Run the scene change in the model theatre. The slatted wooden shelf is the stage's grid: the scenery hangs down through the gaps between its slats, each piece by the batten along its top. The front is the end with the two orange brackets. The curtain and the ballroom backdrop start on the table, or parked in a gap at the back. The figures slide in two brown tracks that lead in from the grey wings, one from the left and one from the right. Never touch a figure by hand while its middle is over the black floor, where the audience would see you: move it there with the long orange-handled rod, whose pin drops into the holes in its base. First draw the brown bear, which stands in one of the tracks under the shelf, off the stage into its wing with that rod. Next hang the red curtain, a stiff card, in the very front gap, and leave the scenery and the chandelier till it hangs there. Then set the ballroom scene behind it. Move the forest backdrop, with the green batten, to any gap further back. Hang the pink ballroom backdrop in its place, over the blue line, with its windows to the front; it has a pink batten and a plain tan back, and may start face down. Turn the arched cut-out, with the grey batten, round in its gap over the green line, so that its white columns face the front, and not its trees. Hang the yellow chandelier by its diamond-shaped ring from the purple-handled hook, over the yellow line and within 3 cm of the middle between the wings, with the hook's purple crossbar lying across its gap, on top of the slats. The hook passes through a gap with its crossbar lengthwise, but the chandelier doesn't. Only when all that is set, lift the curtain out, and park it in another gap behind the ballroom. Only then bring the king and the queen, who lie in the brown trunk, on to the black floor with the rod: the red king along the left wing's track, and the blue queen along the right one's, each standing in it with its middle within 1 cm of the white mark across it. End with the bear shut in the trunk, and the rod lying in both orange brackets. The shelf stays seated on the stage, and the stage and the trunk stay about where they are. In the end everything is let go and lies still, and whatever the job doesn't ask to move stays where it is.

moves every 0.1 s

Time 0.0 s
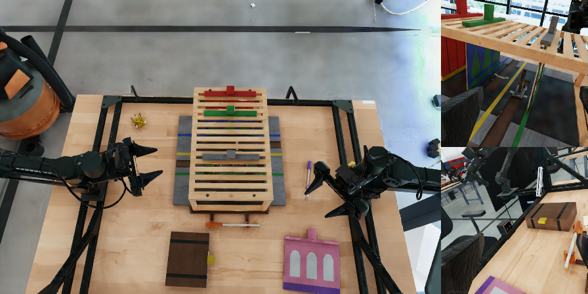C566 R566709298414509451455530584080 L455720338595513527530481406080

L500499499
L501497498500501502500
L503494496500502503500
L505490493500503505500
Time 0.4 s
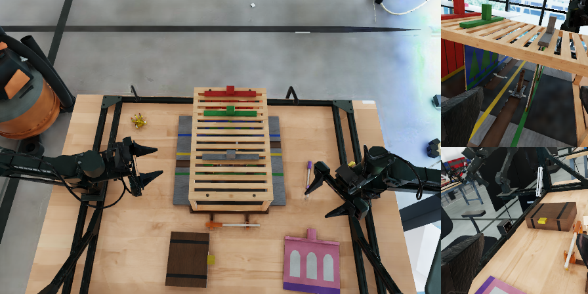C566 R566709298414509451455530584080 L456718337595516526528483406080

L507488490501505507500
L510486488501505508500
L513486486501506509500
L516484483501507510500
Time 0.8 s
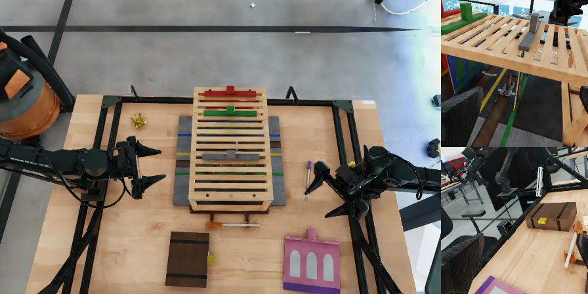C566 R566709298414509451455530584080 L460713332595526519523487404080

L519484481501507512500
L523486477502508513500
L526488475502508513500
L529491472502508513500
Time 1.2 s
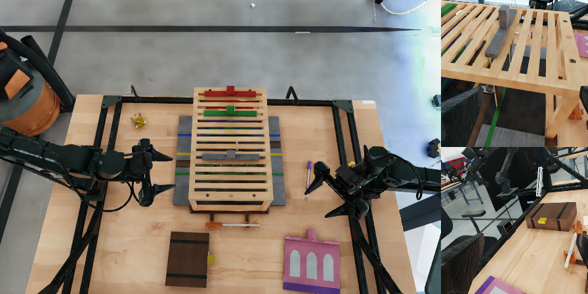C566 R566709298414509451455530584080 L469709322589544510514494401080

L531494470502509513500
L533498466503509514500
L534502465503508514500
L533507463504508514500
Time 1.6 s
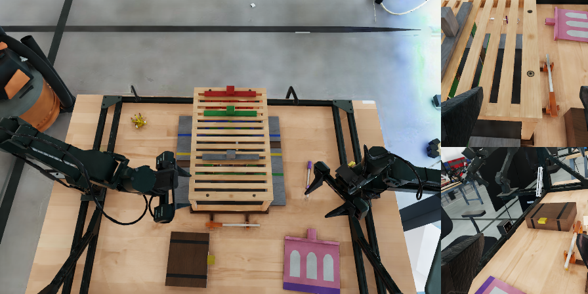C566 R566709298414509451455530584080 L482709308580560502503500400080

L532512462503508513500
L530516462503508513500
L527520461503508512500
L524522463504507511500
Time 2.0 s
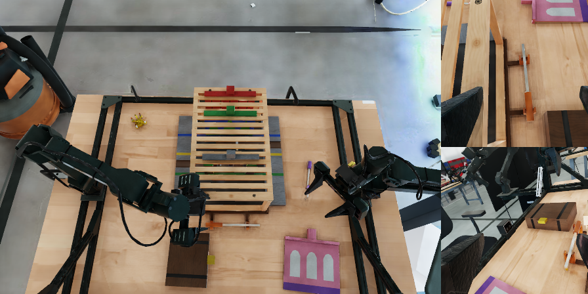C566 R566709298414509451455530584080 L494716293568573498492504400080

L521524466504506511500
L517524468503506510500
L514523472503505509500
L511521476502505507500
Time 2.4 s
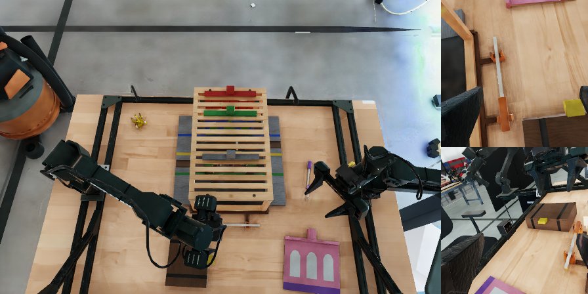C566 R566709298414509451455530584080 L500726281558582496484507402080

L508518482502504506500
L505514486502503504500
L502508491
L501503497
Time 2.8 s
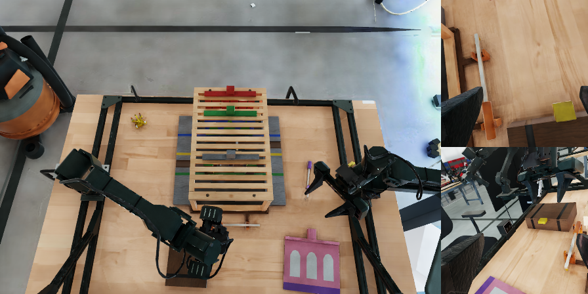C566 R566709298414509451455530584080 L501731276554584496480508402080

hold
hold
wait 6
L503513501498497505500
L511542507496489514500
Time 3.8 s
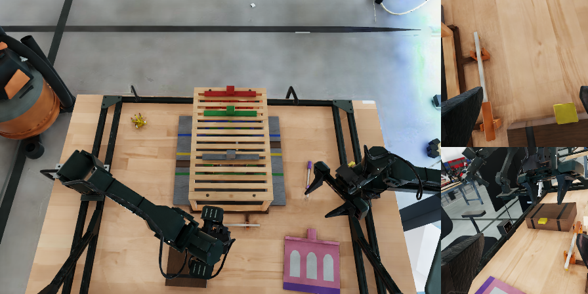C566 R566709298414509451455530584080 L503735276550587497483507402080

L515564512494483521500
L511556513494485518500
L504527506497492509500
L501506501
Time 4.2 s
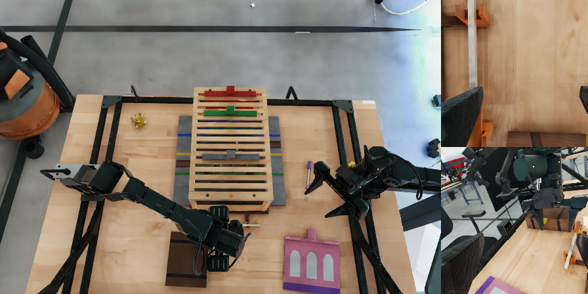C566 R566709298414509451455530584080 L505752280532595499499500400080

hold
hold
hold
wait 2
L501502503500502507460
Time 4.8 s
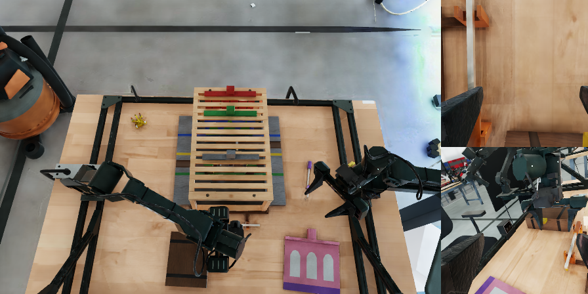C566 R566709298414509451455530584080 L505752280532595499499500400080

L502504507500504515460
L502505513501503517460
L500505513501502514474
L501505514501501512486
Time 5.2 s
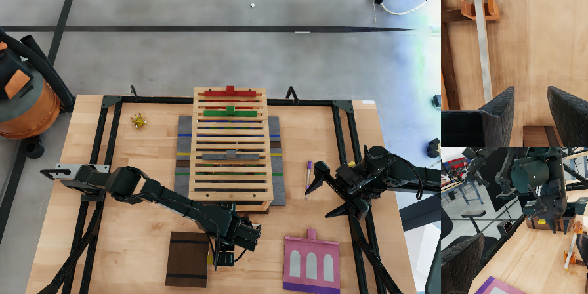C566 R566709298414509451455530584080 L506754285511599500496501400025

L501503508500501508495
L500501509500499501500
L500501512500497496500
L499502515500496495500
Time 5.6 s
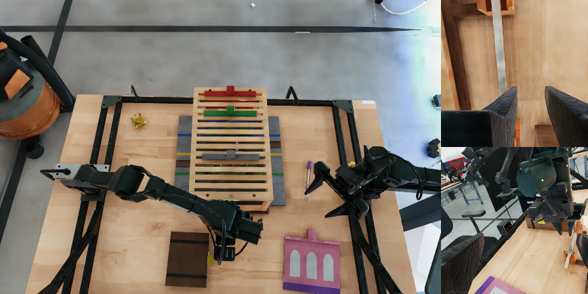C566 R566709298414509451455530584080 L506755289510600500497500400022

L500502516500496496500
L500502515500497496500
L496504510500498490500
L492507506500499483500
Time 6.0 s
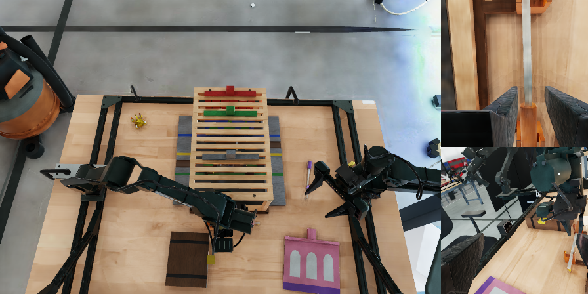C566 R566709298414509451455530584080 L505756294520598500501500400022

L490508502500499480500
L491506501500500480500
L490506502500500481500
L490505502500500480500
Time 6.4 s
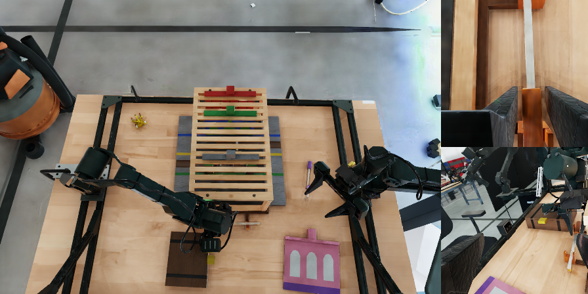C566 R566709298414509451455530584080 L502759294547588500501499400022

L494503501500500488478
L498501500500500496478
L499500500500500501487
L498502501500500501487
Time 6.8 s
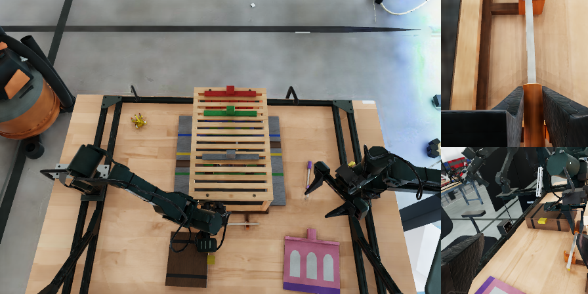C566 R566709298414509451455530584080 L501758294554584500501499400014

L498501500500500500487
L500500501500500503490
L503497500500500506490
L507496500500500505490
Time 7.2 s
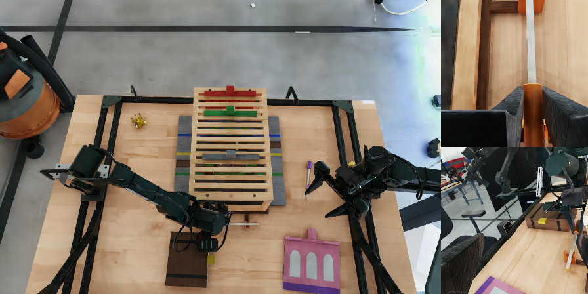C566 R566709298414509451455530584080 L502758294550587500501499400014

L509497500
L510498500500500501490
L511498501
L510498500
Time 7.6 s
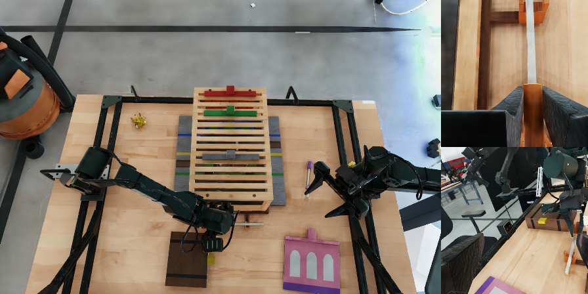C566 R566709298414509451455530584080 L505758294548588500501499400014

L510498499500500498490
L510497499500500490490
L508499498499500483490
L505499495500500485490
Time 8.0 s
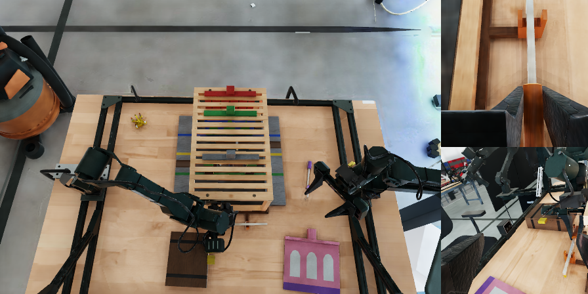C566 R566709298414509451455530584080 L508758294559581499501499400014

L503496493500499489490
L503495491500499494490
L504495490499499496490
L503496491
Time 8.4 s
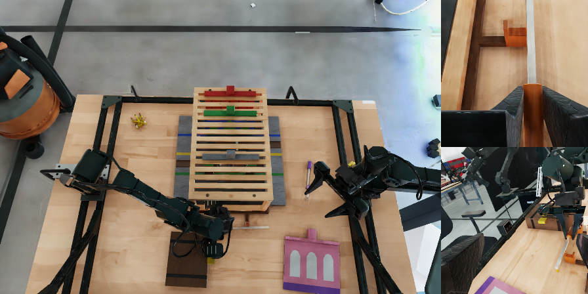C566 R566709298414509451455530584080 L509757290565576500501499400014

L502496492500498499490
L502496492
L502496492500498499490
L501497493499498499490
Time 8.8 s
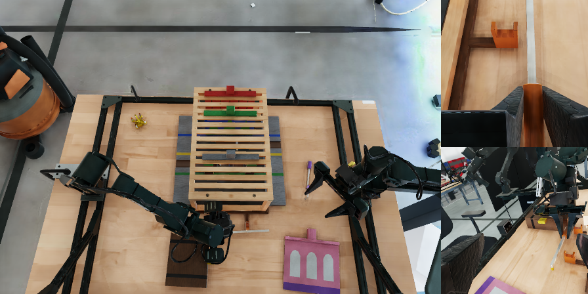C566 R566709298414509451455530584080 L509757287565576502503499400014

L502496494
L501498494500498499490
L501498494
L501497495
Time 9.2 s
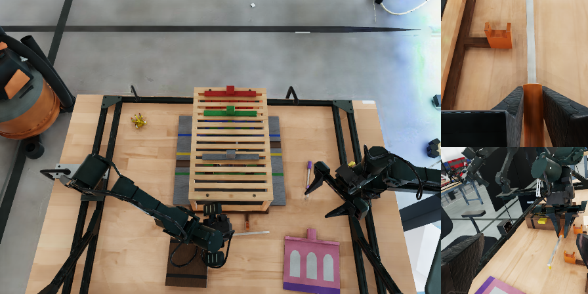C566 R566709298414509451455530584080 L509756285565576503505500400014

L502497495499499499490
L501497495
L502497495500498499490
L501498494
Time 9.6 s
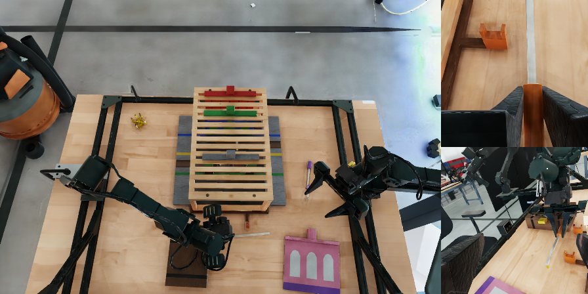C566 R566709298414509451455530584080 L509756284566575504507500400014

L501497495500498499490
L502496495
L502497495499498500490
L501498497
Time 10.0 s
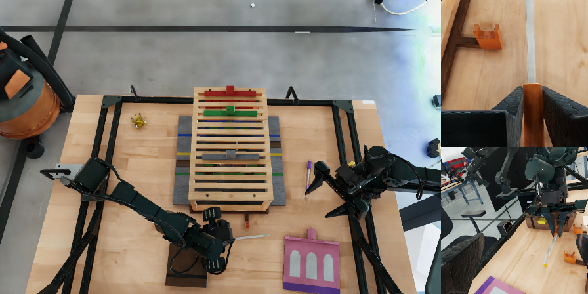C566 R566709298414509451455530584080 L509756282565575505509499400014

L501497498
L501498499
L502498500
L501499500
L502498500
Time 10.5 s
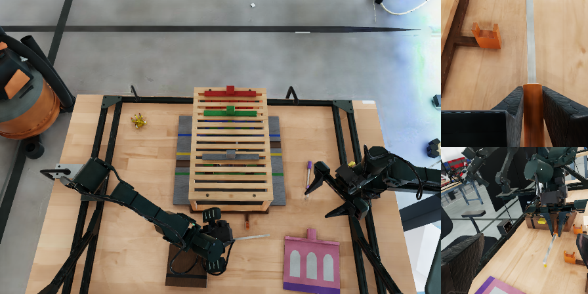C566 R566709298414509451455530584080 L509756281565576505510499400014

hold
hold
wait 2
L498492497500502499490
L492475491499505497490
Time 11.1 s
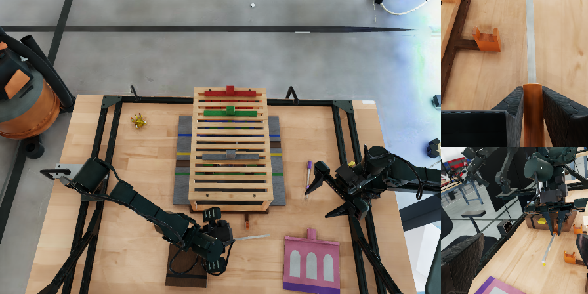C566 R566709298414509451455530584080 L509753281566575504508499400014

L483454485499509495490
L473439481498513494490
L465432482498515493490
L460434485498515492490
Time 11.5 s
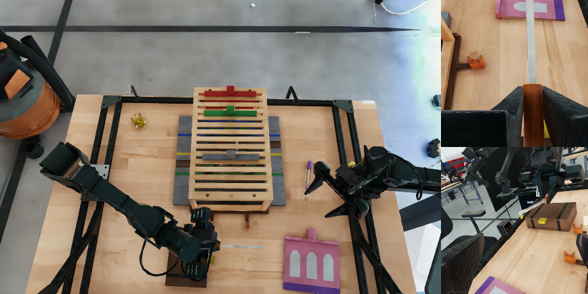C566 R566709298414509451455530584080 L500732274572569492493496400014

L460442489499514493490
L466456494499511494490
L478474497499507496490
L490490499500503499490
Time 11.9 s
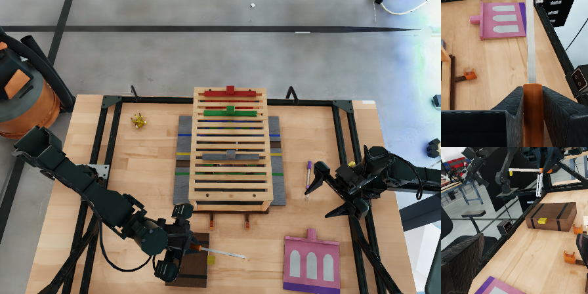C566 R566709298414509451455530584080 L487713271575563479477495403014

L497499500
hold
hold
hold
L499500506
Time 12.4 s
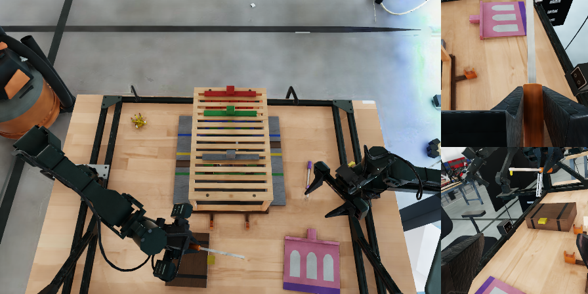C566 R566709298414509451455530584080 L487713271575563479476495403014

L494497521501497502490
L488494543502494504490
L479492561503491506490
L468495572503489508490
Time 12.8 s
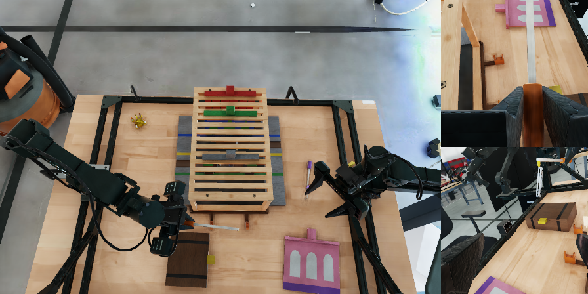C566 R566709298414509451455530584080 L481710290572568488486497401014

L457497576502487509490
L447502574502486510490
L439506566501487511490
L437510555500487510490
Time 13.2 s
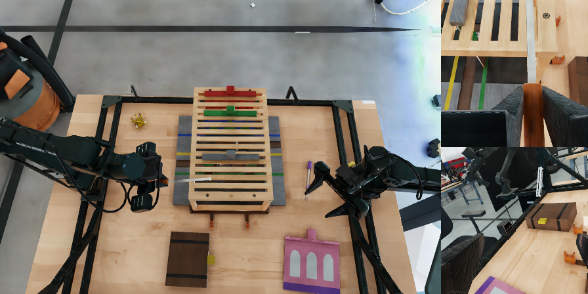C566 R566709298414509451455530584080 L460710318563577502505498400014

L439512543499488509490
L447513530499490508490
L458511519499493506490
L474508510499496504490
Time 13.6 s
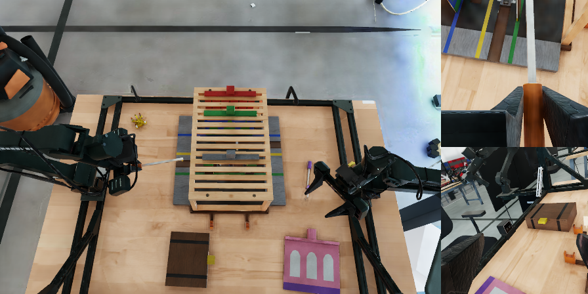C566 R566709298414509451455530584080 L441714330555583508518498402014

L490503504
L498501501
hold
hold
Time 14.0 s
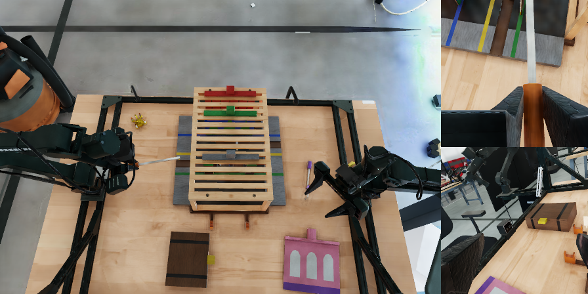C566 R566709298414509451455530584080 L439714331554584508519498402014

hold
L503506500498499501490
L509521501493495507490
L513537503486492512490
L513547506481489514490
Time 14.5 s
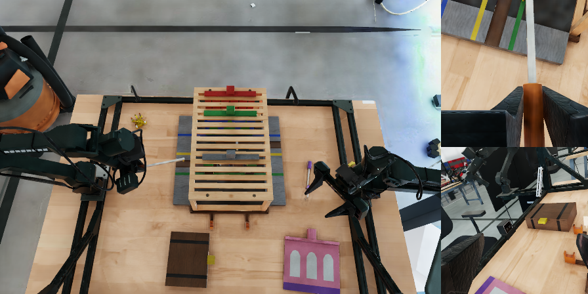C566 R566709298414509451455530584080 L442724332545590502528488405014

L509544506480489511490
L505529505486492507490
L502513502493496503490
L500503501
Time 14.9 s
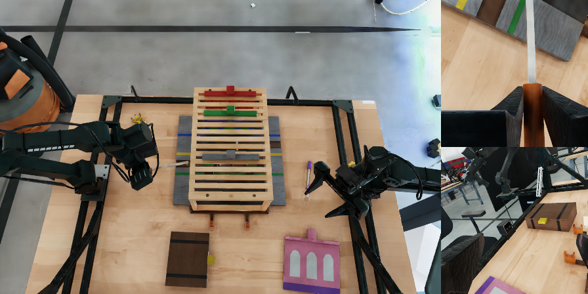C566 R566709298414509451455530584080 L444734333537593491538476411014

hold
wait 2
L504502501501502500490
L512506506503505498490
L524511513506508496490
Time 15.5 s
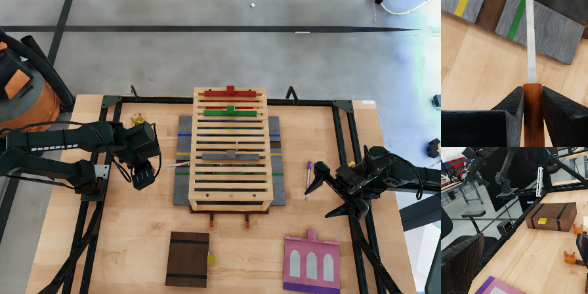C566 R566709298414509451455530584080 L447736334538592491534477409014

L532517519509512495490
L536521524510515494490
L535524526512516493490
L532526526512515494490
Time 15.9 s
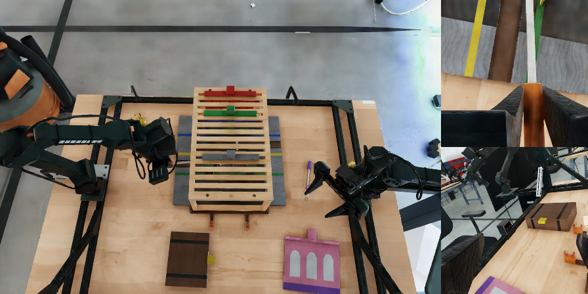C566 R566709298414509451455530584080 L461745343544590495513488402014

L525525522511513495490
L519520518509510496490
L511513511506506497490
L504506505502502499490
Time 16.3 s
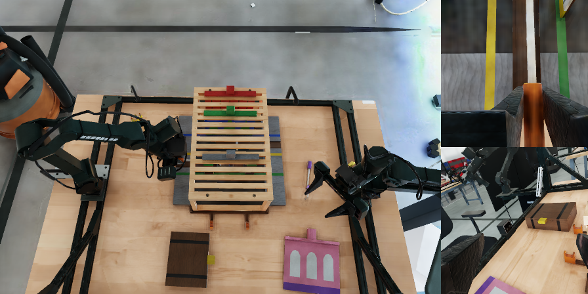C566 R566709298414509451455530584080 L468752349549587498500498400014

L501501501
hold
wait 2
L503504501500501502490
L506508501500502504490
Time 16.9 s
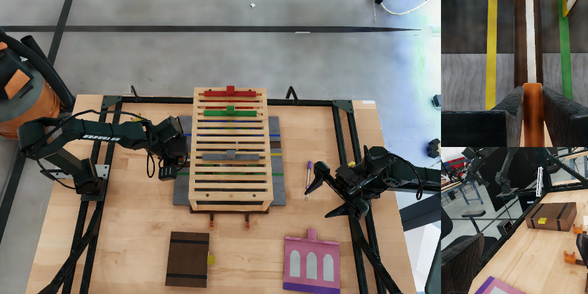C566 R566709298414509451455530584080 L468753350547588498500498400014

L505509500
L501510500
L499507499
L500503500
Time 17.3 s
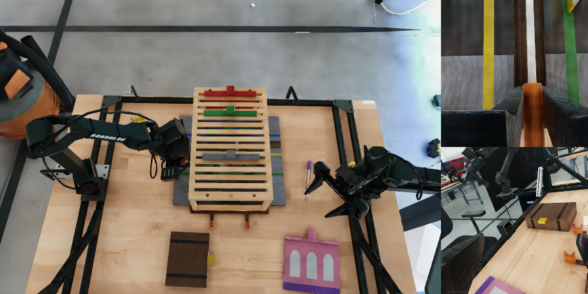C566 R566709298414509451455530584080 L469756350546589498499498400014

L493502500
L488501500
L484502499
L483502499
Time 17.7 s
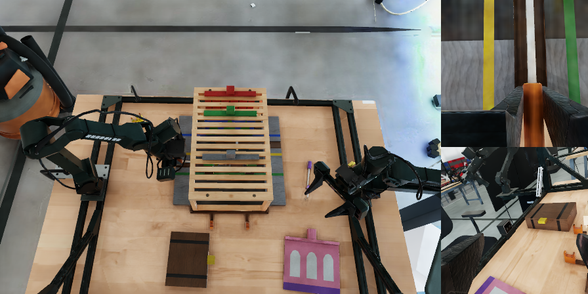C566 R566709298414509451455530584080 L466756350546589498499498400014

L484502499
L485501500
L486501500
L486501500
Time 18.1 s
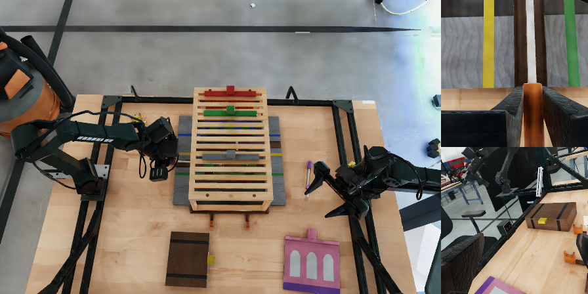C566 R566709298414509451455530584080 L459756350546589497499498400014

L485501499
L485501499
L485501499
L484501500
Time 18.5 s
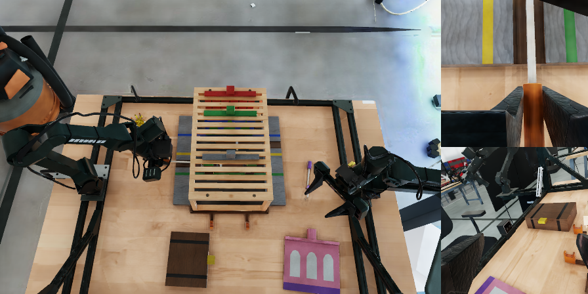C566 R566709298414509451455530584080 L453756350546589497499498400014

L484501500
L487501500
L487501500
L486501500
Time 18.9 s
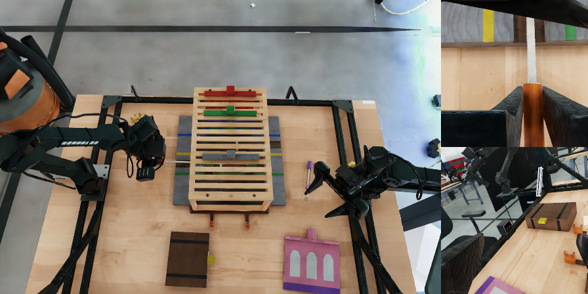C566 R566709298414509451455530584080 L449756350546589497499498400014

L485501500
L484501500
L484501499
L485501499
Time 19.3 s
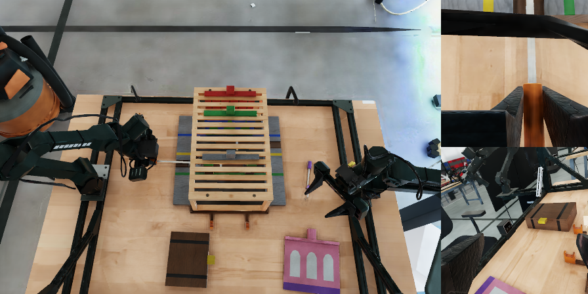C566 R566709298414509451455530584080 L442756350546589497499497400014

L488500499
L487500499500500501490
L486501500
L486501500
